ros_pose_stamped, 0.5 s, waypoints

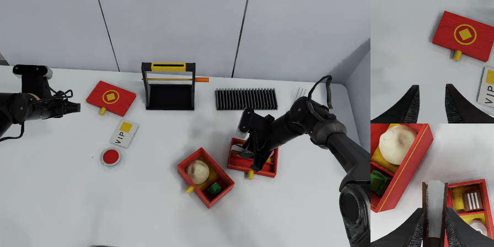R 354 -183 94, 2 43 -90, 94 -31 -12, 21. L 422 310 180, 57 0 -82, 0 -100 -1, 24. Camera 11 -37 827, 50 2 -87, 5 -100 0
right_pose: {position: {x: 0.3541, y: -0.1826, z: 0.0943}, orientation: {x: -0.799, y: -0.560, z: -0.137, w: 0.173}}
right_gripper: {position: 0.0212}
left_pose: {position: {x: 0.4217, y: 0.3097, z: 0.1802}, orientation: {x: -0.954, y: 0.003, z: -0.300, w: 0.002}}
left_gripper: {position: 0.0243}

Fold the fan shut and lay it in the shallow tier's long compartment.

right_pose: {position: {x: 0.3542, y: -0.2036, z: 0.0780}, orientation: {x: -0.757, y: -0.611, z: -0.128, w: 0.194}}
right_gripper: {position: 0.0000}
left_pose: {position: {x: 0.4217, y: 0.3098, z: 0.1804}, orientation: {x: -0.954, y: 0.002, z: -0.300, w: 0.002}}
left_gripper: {position: 0.0241}
